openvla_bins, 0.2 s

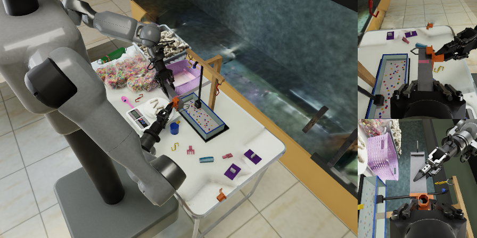R -31 -63 1146, 47 -72 51, 4 -56 -83, 25. L -38 -116 1201, 35 90 25, -84 42 -34, 32. Camera 1059, 0 -63 -77

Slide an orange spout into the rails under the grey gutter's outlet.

128 130 131 128 128 128 0 128 128 128 128 128 128 0
